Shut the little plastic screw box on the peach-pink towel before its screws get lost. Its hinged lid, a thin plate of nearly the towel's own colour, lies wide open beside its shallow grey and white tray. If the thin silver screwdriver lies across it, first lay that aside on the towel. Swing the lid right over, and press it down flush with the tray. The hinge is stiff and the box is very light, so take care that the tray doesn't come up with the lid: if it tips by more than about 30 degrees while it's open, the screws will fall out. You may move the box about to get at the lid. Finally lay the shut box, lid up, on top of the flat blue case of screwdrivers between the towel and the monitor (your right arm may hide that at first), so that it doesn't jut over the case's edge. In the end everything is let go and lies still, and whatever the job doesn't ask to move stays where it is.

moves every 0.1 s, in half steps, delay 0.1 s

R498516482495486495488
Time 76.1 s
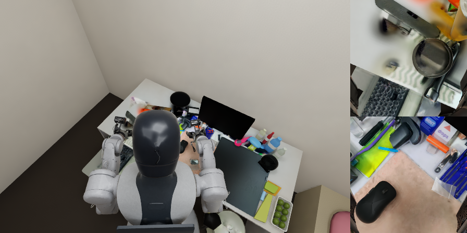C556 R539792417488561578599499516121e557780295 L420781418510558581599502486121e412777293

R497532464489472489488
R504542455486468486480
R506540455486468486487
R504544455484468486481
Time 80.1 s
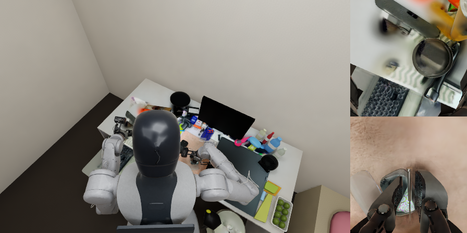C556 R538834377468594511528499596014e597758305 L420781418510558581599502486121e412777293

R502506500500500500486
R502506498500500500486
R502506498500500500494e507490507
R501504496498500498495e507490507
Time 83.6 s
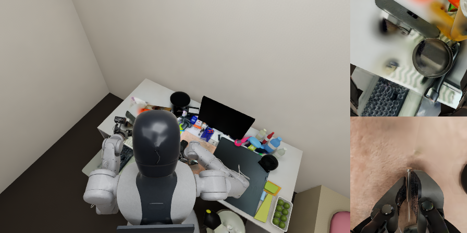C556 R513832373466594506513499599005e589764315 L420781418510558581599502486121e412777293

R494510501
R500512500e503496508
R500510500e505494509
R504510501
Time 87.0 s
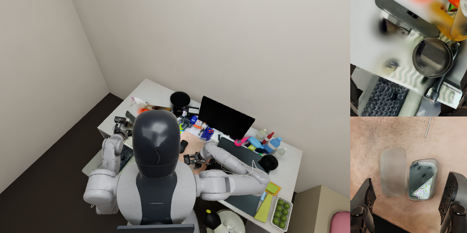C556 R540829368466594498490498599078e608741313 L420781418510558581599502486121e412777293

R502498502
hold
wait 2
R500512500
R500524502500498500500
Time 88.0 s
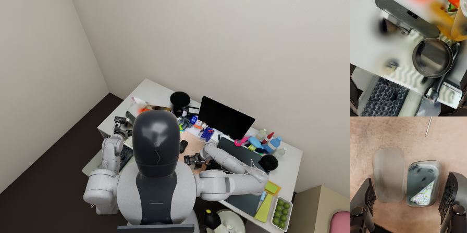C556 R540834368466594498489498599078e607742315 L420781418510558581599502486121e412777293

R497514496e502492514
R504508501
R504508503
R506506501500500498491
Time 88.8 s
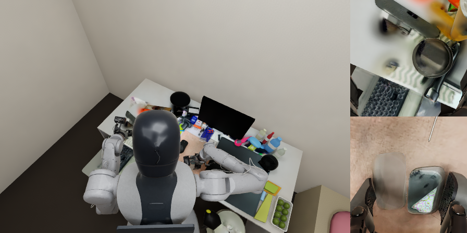C556 R539836368465594498489498599078e607741317 L420781418510558581599502486121e412777293

R506504499
R506504499
R506504499
R506504497
R506498497
R506492499
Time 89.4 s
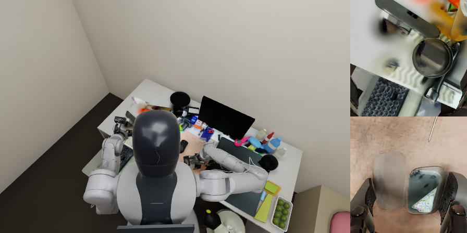C556 R540836368465594498489498599078e607740317 L420781418510558581599502486121e412777293

R504492499
R500494500
R498496500
R498496502
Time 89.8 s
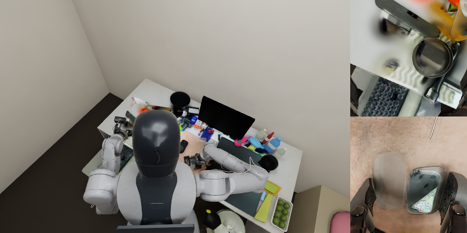C556 R540835368466594498489498599078e608739317 L420781418510558581599502486121e412777293

R496496503
R496498503
hold
Re503492506
Re503492506
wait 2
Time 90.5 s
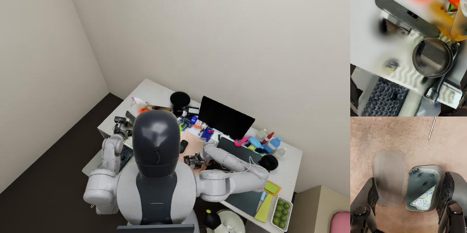C556 R540835368466594498489498599069e608739318 L420781418510558581599502486121e412777293

hold
hold
R502500498500504500510
R501498496502508500510
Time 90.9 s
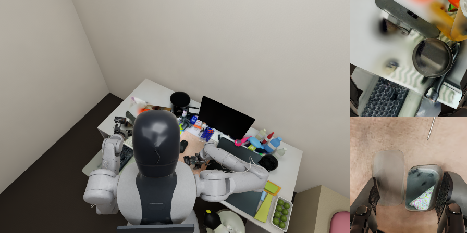C556 R540835368466594498490498599072e608739318 L420781418510558581599502486121e412777293

R501498496502504500508
R501500496
R500504498
R500506498
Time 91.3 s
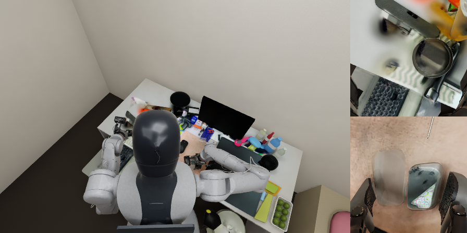C556 R540835368466594500491497600079e608738317 L420781418510558581599502486121e412777293

R500506500
R498506500
R498504500500502500491
R498500498500502500491e501490508
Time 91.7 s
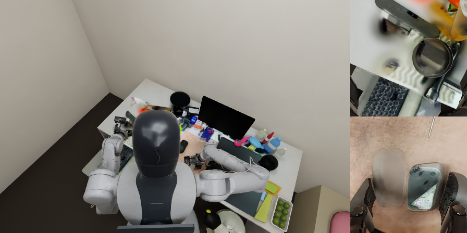C556 R540835368466594500492497600078e608738317 L420781418510558581599502486121e412777293

R498500500500500500490e501490508
R500500500500500500491
R500500500500500500491
hold
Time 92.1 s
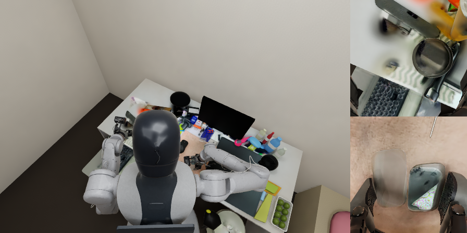C556 R540835368466594500492497600077e608737318 L420781418510558581599502486121e412777293

hold
hold
hold
hold
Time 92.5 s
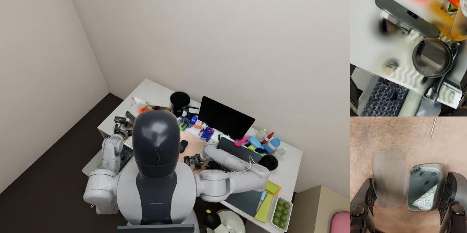C556 R540835368466594500492497600077e608737318 L420781418510558581599502486121e412777293

hold
R500496500500500500509
R500494500
R503492504500506500500
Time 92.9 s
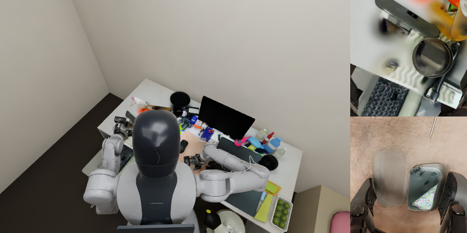C556 R540835367466594500492497600077e609737318 L420781418510558581599502486121e412777293

R505492507500512500500
R508494515500522500500
R511496519500532500500
R513498521500536500500
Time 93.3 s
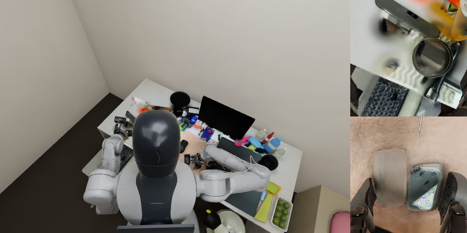C556 R541834370466594504505497600077e609736317 L420781418510558581599502486121e412777293

R514498518500534500500
R514498518500534500500
R513498521500536500500
R513498521500536500500
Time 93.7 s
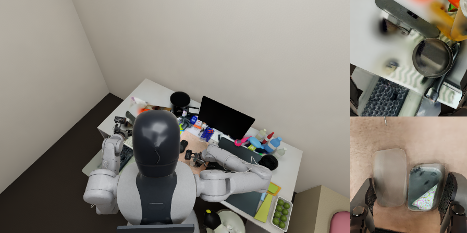C556 R544834374469594513531497595077e610735316 L420781418510558581599502486121e412777293

R511498519500534500500
R511498519500534500500
R511498519500534500500
R511498519500536500500
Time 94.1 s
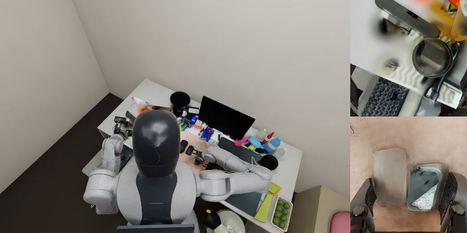C556 R547834378474594521557497582077e610735315 L420781418510558581599502486121e412777293

R509498519500536502500
R507498519500534502500
R507498521500534502500
R505498522500534502500
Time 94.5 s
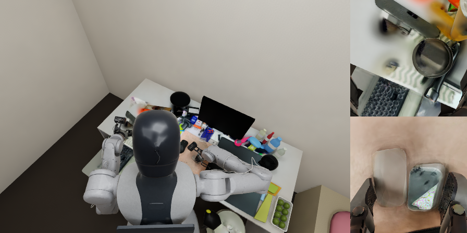C556 R549834382480594528577497564077e610736315 L420781418510558581599502486121e412777293

R507500519500536500500
R509500519500536500500
R507500519500534502500
R507498521500534502500
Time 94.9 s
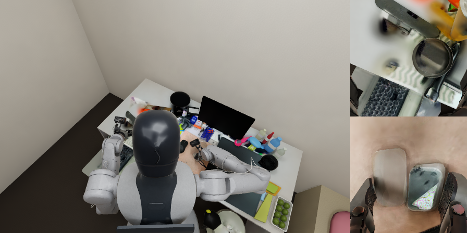C556 R552834386488594532591497542077e608739316 L420781418510558581599502486121e412777293

R507498523500536502500
R505500524500534502500
R505500520500530502500
R502500512500520500500
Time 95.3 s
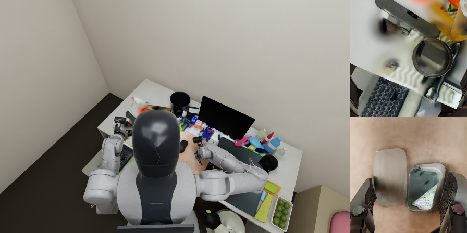C556 R554834390496594534598497519077e607742317 L420781418510558581599502486121e412777293

R502500512500518500500e490522497
R502502512500518502500e488524498
R502502514500520502500
R501502510500518502500
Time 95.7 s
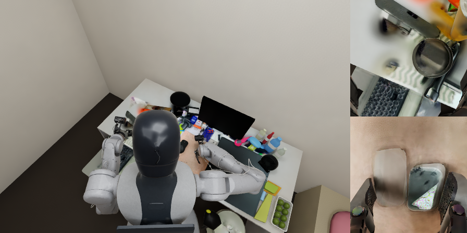C556 R555834392501594534600497505077e605745317 L420781418510558581599502486121e412777293

R497504506500508502500
R499506504
R498504502
hold
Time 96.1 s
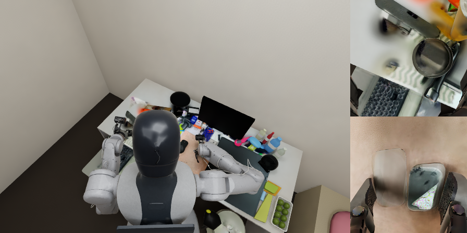C556 R555835392502594534600497501077e604747317 L420781418510558581599502486121e412777293

hold
hold
R498502502500500500514
hold
R498496500500502498500
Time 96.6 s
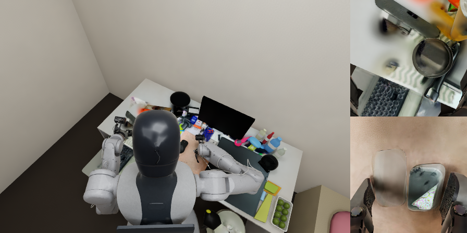C556 R555835393502594534600497502085e604747317 L420781418510558581599502486121e412777293

R498490500501502496491
R490490501501500496480
R486494500499500496483
R488504500500500498492
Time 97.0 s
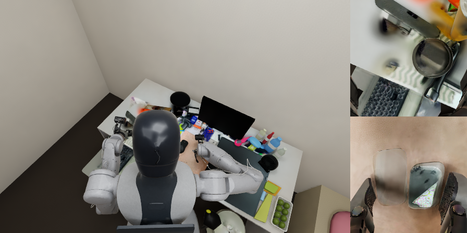C556 R554834392505594534600494500072e603748318 L420781418510558581599502486121e412777293

R494512499
R499516496
R501520490e490518487
R500518488498500498491e490518487
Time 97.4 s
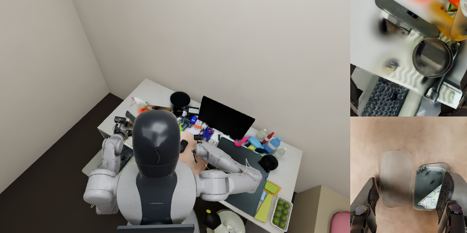C556 R553835393505593536600494501071e602749318 L420781418510558581599502486121e412777293

R502516484496502497491
R502516482494502497490
R504516481494500499493
R506514483495500505493
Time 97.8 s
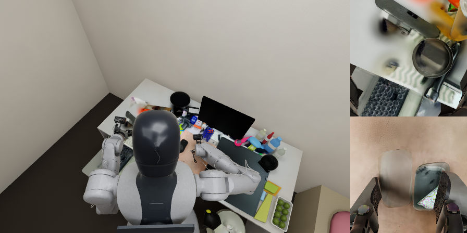C556 R552835394505593537600494501063e602750317 L420781418510558581599502486121e412777293

R506512483493502511495
R506510481494502515493
R508508481494500519494e510494468
R508508481493500523490e512490466
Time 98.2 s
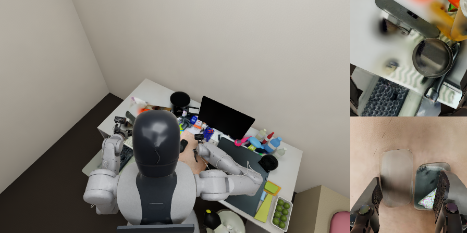C556 R551834394495593537600505502061e603749314 L420781418510558581599502486121e412777293

R512508482493502527490
R516508482494502529492
R520508483494502529495
R520510483494502515500
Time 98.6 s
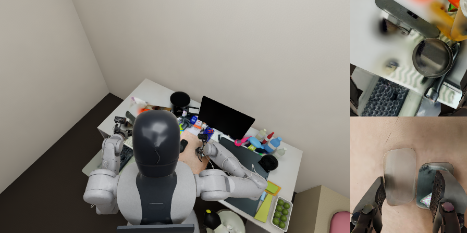C556 R551832394474590536596527503053e606746309 L420781418510558581599502486121e412777293

R518514484494502501500
R512516486494502497500
R510516487496502499500
R510514487
R510514487496502497500
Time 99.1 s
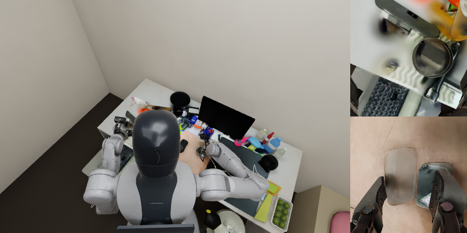C556 R552832393472589536596529502052e607744308 L420781418510558581599502486121e412777293

R510514487494502497500
R510514487494502497500
R508514487
R508514487
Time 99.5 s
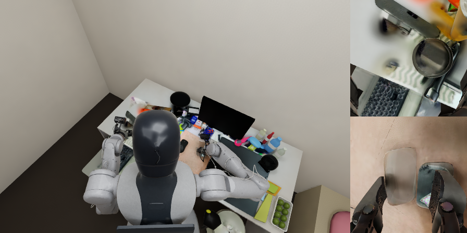C556 R552832393472589535596529502052e607745308 L420781418510558581599502486121e412777293

R508514487
R508514487
R508514487
R503506496496500484510
R498498502496500472510
R494502503498498468512
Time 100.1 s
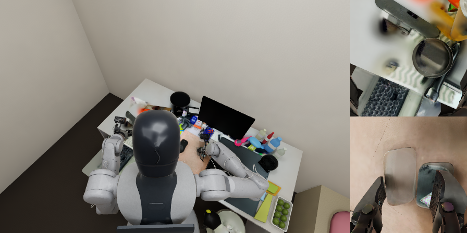C556 R553832393480592534598521501057e606745309 L420781418510558581599502486121e412777293

R492506503500498468507
R492514501501498476500
R490518497500498486500
R497518492
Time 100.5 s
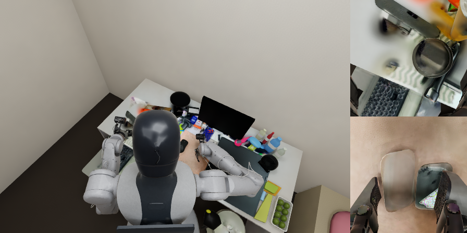C556 R554834394499594535600500502066e603749314 L420781418510558581599502486121e412777293

R500518486
R502518486498500500489
R502516486496500501489
R502510484494500517489
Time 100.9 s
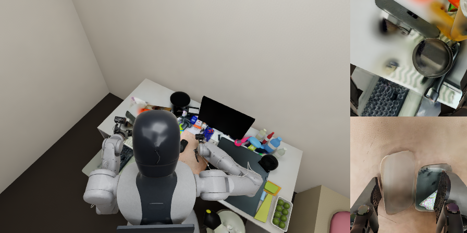C556 R554834395500593537600499502060e603749313 L420781418510558581599502486121e412777293

R503504479492500533494e517484461
R513502478493502539493e521478459
R518502480493502539494
R522504483493502537493
